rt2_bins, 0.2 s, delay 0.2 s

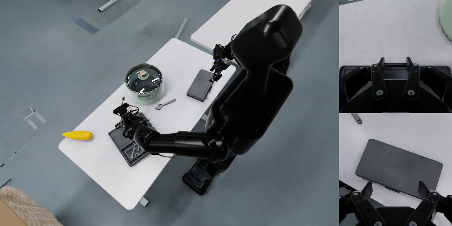R 316 -296 128, 33 22 -92, 55 -83 0, 86. L 543 264 38, 57 -11 -82, -19 -98 0, 48. Camera -53 507 1113, 34 -37 -86, -75 -66 -1

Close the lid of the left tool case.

0 128 128 128 128 128 128 2 117 130 157 128 130 128 119
